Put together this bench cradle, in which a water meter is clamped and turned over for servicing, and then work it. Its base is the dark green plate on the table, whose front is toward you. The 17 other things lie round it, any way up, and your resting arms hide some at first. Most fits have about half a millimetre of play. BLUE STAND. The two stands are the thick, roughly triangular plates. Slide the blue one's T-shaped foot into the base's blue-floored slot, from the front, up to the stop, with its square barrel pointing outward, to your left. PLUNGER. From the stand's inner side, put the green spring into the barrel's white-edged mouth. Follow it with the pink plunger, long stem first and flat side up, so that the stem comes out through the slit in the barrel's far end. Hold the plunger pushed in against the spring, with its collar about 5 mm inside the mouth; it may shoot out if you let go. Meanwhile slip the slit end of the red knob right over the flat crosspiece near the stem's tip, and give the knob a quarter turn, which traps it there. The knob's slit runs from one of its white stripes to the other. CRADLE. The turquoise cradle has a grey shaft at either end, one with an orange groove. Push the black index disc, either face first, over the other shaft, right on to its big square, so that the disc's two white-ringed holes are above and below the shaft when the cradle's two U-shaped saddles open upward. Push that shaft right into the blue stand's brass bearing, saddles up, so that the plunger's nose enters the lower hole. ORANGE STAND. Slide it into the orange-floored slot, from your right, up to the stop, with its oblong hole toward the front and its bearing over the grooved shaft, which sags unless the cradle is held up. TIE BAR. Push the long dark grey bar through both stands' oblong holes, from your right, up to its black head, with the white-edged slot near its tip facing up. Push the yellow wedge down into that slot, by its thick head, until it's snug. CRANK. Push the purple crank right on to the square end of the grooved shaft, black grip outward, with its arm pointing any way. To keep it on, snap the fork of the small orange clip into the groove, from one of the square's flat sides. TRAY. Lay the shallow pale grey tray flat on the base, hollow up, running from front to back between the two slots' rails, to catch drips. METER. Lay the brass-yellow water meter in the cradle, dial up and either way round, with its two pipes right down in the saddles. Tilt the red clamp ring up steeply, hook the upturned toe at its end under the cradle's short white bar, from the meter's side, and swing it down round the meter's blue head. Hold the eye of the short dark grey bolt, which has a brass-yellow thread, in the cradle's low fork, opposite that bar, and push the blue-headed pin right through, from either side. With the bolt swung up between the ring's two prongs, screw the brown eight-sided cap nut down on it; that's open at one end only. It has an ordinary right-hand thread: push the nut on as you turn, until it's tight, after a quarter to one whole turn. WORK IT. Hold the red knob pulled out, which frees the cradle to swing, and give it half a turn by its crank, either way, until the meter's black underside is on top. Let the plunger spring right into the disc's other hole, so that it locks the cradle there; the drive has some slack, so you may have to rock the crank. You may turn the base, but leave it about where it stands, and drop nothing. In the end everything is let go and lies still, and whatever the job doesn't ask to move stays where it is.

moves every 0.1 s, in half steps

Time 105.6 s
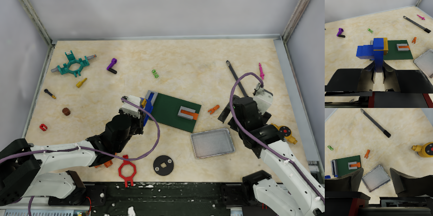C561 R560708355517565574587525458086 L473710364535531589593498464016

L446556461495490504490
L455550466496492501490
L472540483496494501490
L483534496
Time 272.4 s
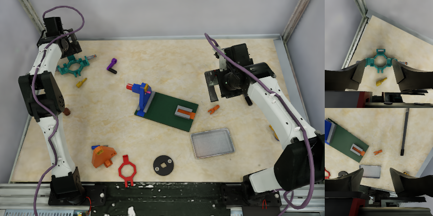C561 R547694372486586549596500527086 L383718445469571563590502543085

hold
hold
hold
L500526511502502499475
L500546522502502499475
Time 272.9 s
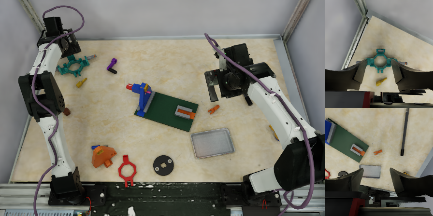C561 R547694372486586549596500527086 L383718445469571563590502543070

L499554524502504499481
L496564527500502500494
L495560526498502501495
L491544527
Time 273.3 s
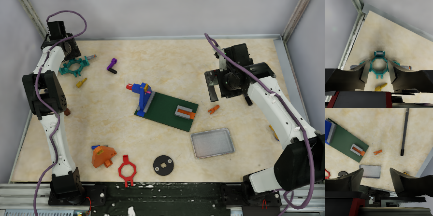C561 R547694372486586549596500527086 L383726448470573562591502542056

L490530525
L492520518
L489518517
L490518519
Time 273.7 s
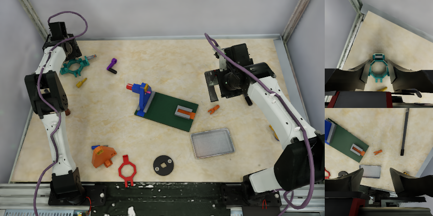C561 R547694372486586549596500527086 L383728450470572563591501542056

L486520520
L486526518
L485530517
L487526510
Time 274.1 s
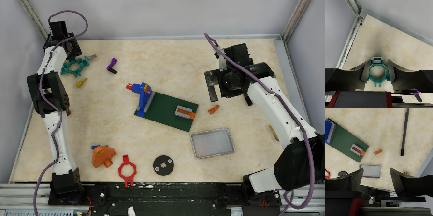C561 R547694372486586549596500527086 L382729453470571564591500542056

L489522504
L490520497
L490516497
L490518497
L490518497
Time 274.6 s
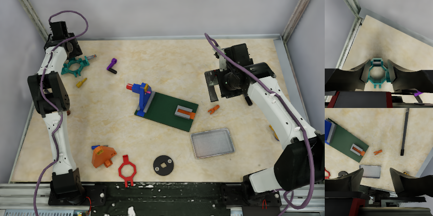C561 R547694372486586549596500527086 L382730453470571564591501542056

L493516498
L493514498
L493508498
L494500500
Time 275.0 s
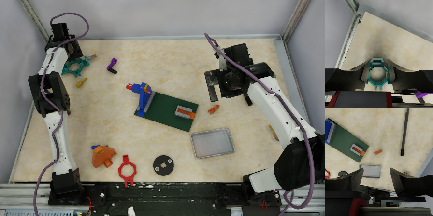C561 R547694372486586549596500527086 L382733453470572563591502541056

L494496502
L496496501
L499496503
L499496503
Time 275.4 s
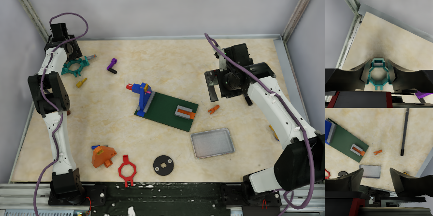C561 R547694372486586549596500527086 L381732453470572563591502541056

L501496502
L501496502
hold
hold
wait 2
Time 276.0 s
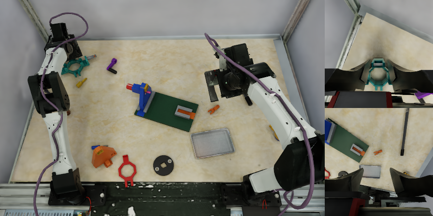C561 R547694372486586549596500527086 L381732453470571563591502541056

L500498500500500500460
L502498499500500500460
L502498499500500500460
L502498499500500500469
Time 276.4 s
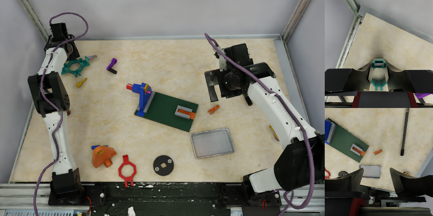C561 R547694372486586549596500527086 L381732453470571564591502541032

L502500499500500500468
L502500499500500500468
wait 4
R480490469494486496500 L510472492
R459480439487470494500 L517444483502502499490
R418486410486450491500 L534424459504506500490
R390498393486434491500 L546406437506508500490
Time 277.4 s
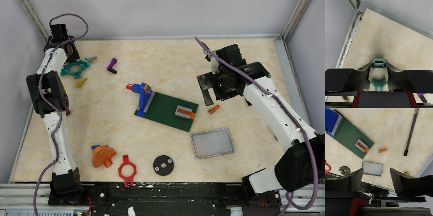C561 R538693366481588544592499540086 L382732448471574561591503541032

R379520375485428489500 L564394417509512501490
R383534369484428487500 L575384417516514502490
R392550366484428487500 L584394407518516502490
R398566364483428483500 L585410394516516502490
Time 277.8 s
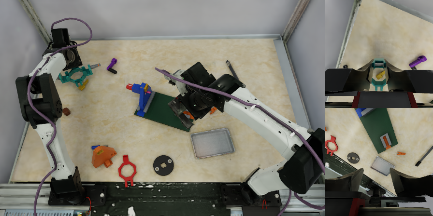C561 R516695349469590531569498572086 L393721431474574562593502536032

R405582365484430481500 L581428383511516502490
R402590369486430480500 L576442376509514501490
R412596378488434481500 L574454370509514501490
R419596390492440484500 L573462367509514501490
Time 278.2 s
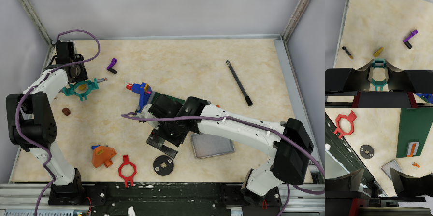C561 R499706329470594514538498592086 L405715408480574564596502528032

R450590416492456486500 L567474373506514500490
R475584437493470488500 L560480383506512500490
R499558464494484490500 L545484412506508500490
R507536480495492493500 L535492429504506500490
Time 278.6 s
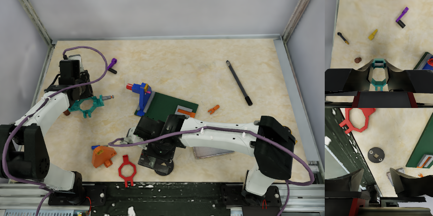C561 R493716321473596508524499597086 L415712390486572567598501519032

R510520487497494497500 L520496462
R512516487497494497500 L508500482
R514516486496494495500 L500502494
R518516486495494493500 L499502496
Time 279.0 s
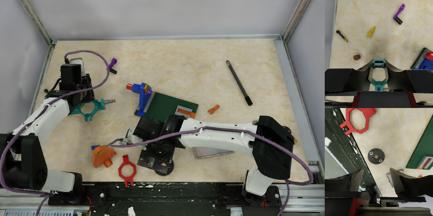C561 R492717321472596507523499597086 L416712387487572569598501518032

R516514487496496495500 L499502496
R513510489 L500502496
R508504493 L500502496
R501496497 L501502497
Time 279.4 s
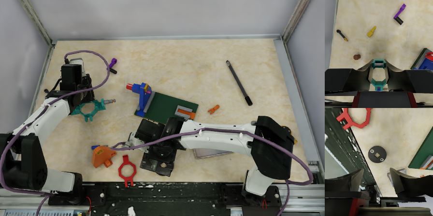C561 R494719319475597505522501598086 L416712386486572568598502519032

R498494501
R499494503
R499494503
R499494503
R499494503
R498494501
R498494501
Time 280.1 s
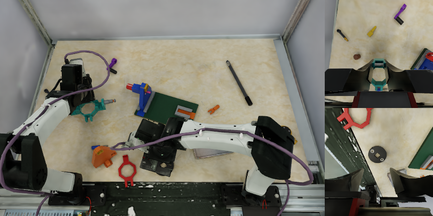C561 R494719319474597505522501598086 L416712386485572568598502520032

R498496501
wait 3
R486524508503500503500
R475544512505502507500
R469560514506502510500
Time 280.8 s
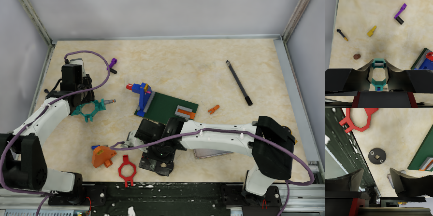C561 R492720320471595506522500598086 L416712386485572568598502520032

R478572511504502505500
R486572508
R490564506501500497500
R493554505
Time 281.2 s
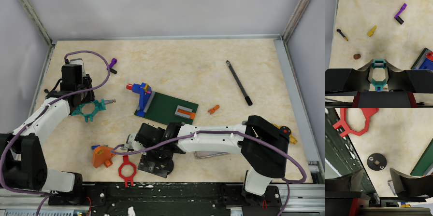C561 R490727320469595507522500598086 L416712386485572568598502520032

R497542503
R503540501500500494500
R504540500499500492500
R508544499498500490500
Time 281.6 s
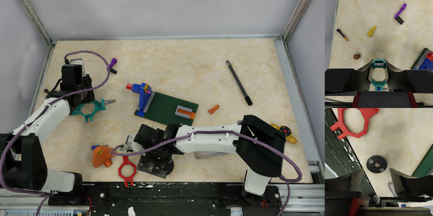C561 R489729321469595507522500598086 L416712386485572568598502520032

R512546498498500490500
R511544496498500490500
R512540498499500492500
R510534498499500492500
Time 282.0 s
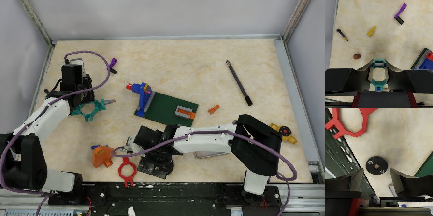C561 R490732320471595507522500598086 L416712386485572568598502520032

R510530498499500492500
R510528498499500492500
R510528498499500492500
R510526498500500494500
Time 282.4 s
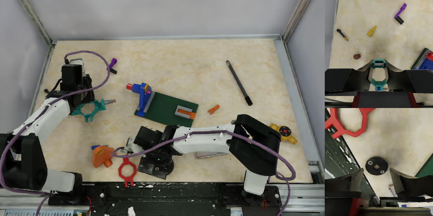C561 R490733320472596506522500598086 L416712386485572568598502520032

R508522499
R506514498
R500506500
hold
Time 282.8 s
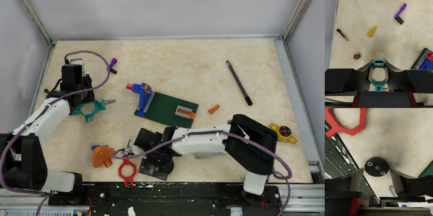C561 R491736320473596506522500598086 L416712386485572568598502520032

hold
hold
hold
R502500499499500498460
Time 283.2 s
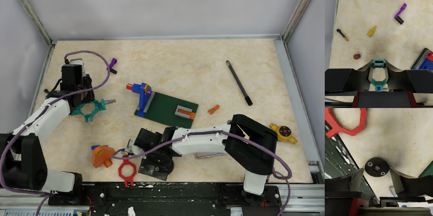C561 R490736320473596506521500598081 L416712386485572568598502520032

R502500499499500498460
R502500499499500498460
R502500499499500498460
R503500501499500498460
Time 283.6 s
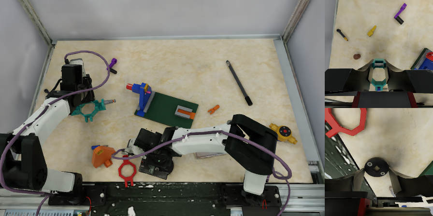C561 R490736320473596506521500598077 L416712386485572568598502520032

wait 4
L531486462482512492490
L563474424465524486490
L595444397453538479490
L615422382454546475490
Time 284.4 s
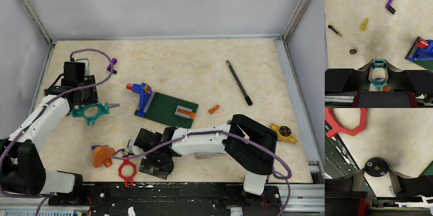C561 R490736320473596506521500598077 L426706379497579561600498507032

L614420368449548475490
L608430351446550478490
R514468492483516496490 L594438337442550482490
R526436484467530493490 L582438329441550486490
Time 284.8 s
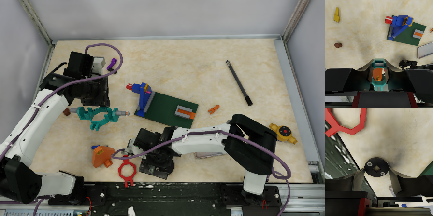C561 R492735319476597504523502597077 L443692363520588544598486483032

R522406500445560498490 L566434322441552491490
R504384522430586508490 L553430316442556495490
R494378541423600513490 L541430319446562499490
R491382544420604514490 L533434324451566502490
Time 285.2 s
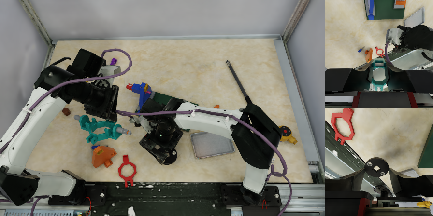C561 R494721328473595488558526577077 L455679341533592520588477459032

R492392540414600512490 L521440333474578499490
R491398538411600513490 L510448342496588495490
R489394543409600514490 L488474363518600502490
R485388551410600518490 L469490386535608508490
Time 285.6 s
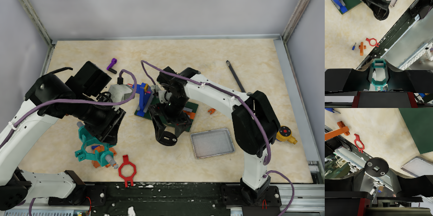C561 R495710340458586472583549526077 L459670319542591506561477424032

R483388560412596521490 L466528440538608531490
R481388567415594524490 L468570489539602558490
R482406565426582524490 L489602543538590582490
R483420560438572522490 L507616574539584594490
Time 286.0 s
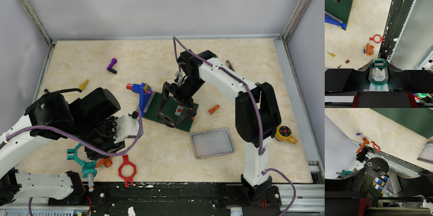C561 R497701352439573469579553470077 L457675314528596507517502401032

R472446522459544520490 L532618599551580587490
R460464492477520518490 L550614613563582574490
R460472481489506517490 L562608615576582557490
R469478480493502516490 L571600618584580545490
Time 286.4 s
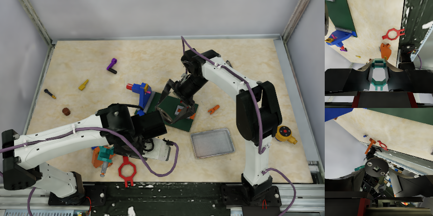C561 R494699354433567468573550454077 L466694326499597526472525407032

R480474486495502515490 L566596605582570539490
R486474492497504514490 L560590595576560537490
R488474492499504513490 L547572576566546532490
R488476492499502513490 L536560561558536529490
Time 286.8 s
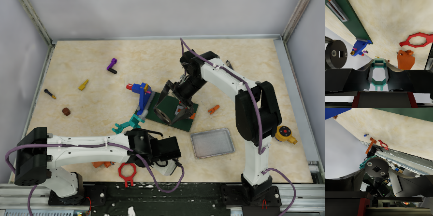C561 R493699353432566467572550452077 L474710336498584554443543431032

R491474493501502513490 L527550547548528524490
R492470495502500512490 L519546538543522522490
R494476496503500507490 L500552528531514524490
R494480496 L489562515519512527490
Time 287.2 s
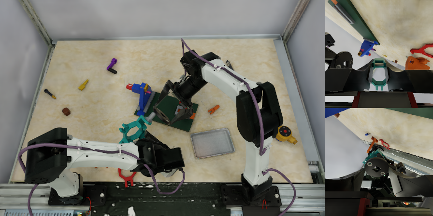C561 R493698353430564468570552452077 L477715341498572570436553444032

R494482496 L487558505508510525490
R495480493 L489548498500512523490
R499492498 L487524501502506516490
R504508505 L486510503503504514490
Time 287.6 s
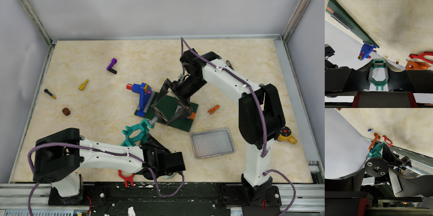C561 R491694352427561468568556452077 L478721341498572570432550447032

R505516507500502494490 L482510503504502516490
R505516507500500494490 L479510502502502516490
R505516507 L479510502502502516490
R505516507 L479508502503502514490
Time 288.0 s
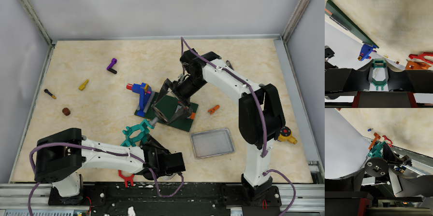C561 R491694352427561468568556452077 L478722341497572569430548447032

R503516507 L484502502504500509490
R503514507 L488498502503500507490
R502512506 L495494504
R501506504 L499496503
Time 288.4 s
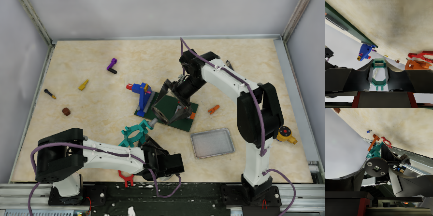C561 R492695352429562468569554452077 L476723341494571570428546448032

L501496502
L503496501
L503496501
L504498500
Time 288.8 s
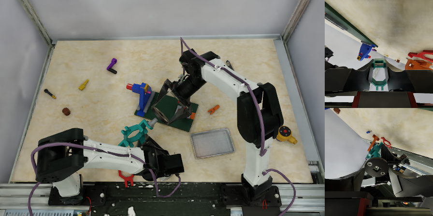C561 R492696352429563468569554452077 L476722341494571570427545448032

L504498500
L504498500
L504498500
L504498500
L504498500
L504498500
L504498500
L504498500
hold
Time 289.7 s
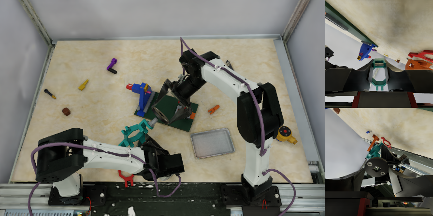C561 R492696352429563468569554453077 L476722341494571570428546448032

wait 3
R495502498
R490504495501502502490
R488504496
R484506493
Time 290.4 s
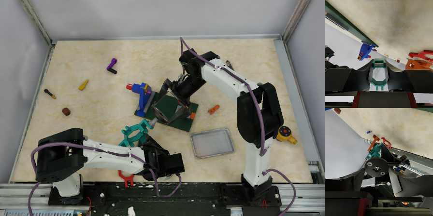C561 R491696353429563469569555453077 L476722341494571570428546448032

R483508489
R481512484
R482514481
R485512484
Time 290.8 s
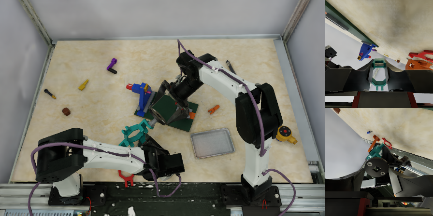C561 R489697352429563468569555453077 L476722341494571570428546448032

R486510486
R486510486
R486510486
R483510485
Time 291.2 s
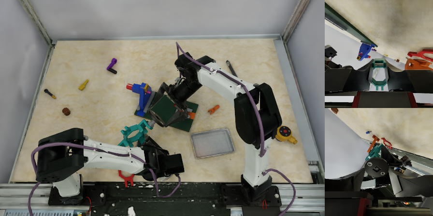C561 R488698351429563467569553451077 L475722341493571570427544447032

R481508484 L503498501
R483506483 L505498502
R500500500500500500490 L506496504
R500500500 L504496505
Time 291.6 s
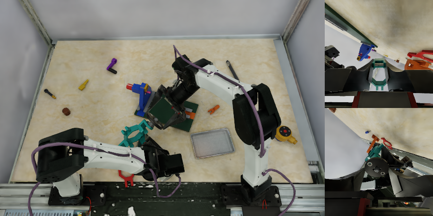C561 R487699349429562467570553452077 L476723341494571570428545447032

R504498505 L501496502
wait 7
R506496504503500501490
R513492506505498502490
R518490508
R521488511
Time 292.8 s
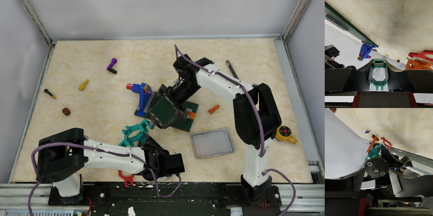C561 R488699350429562467570553451077 L476722341494571570427545448032

R519488510503498501490
R517488511
R513490510
R511490513503500501490
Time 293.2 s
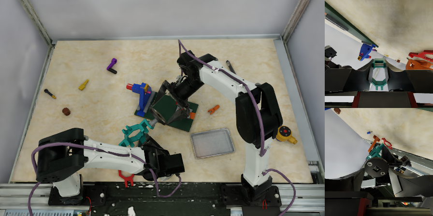C561 R490697353428562469569555452077 L476722341494571570427545448032

R508496505
R506500500
R505500496
R504500494
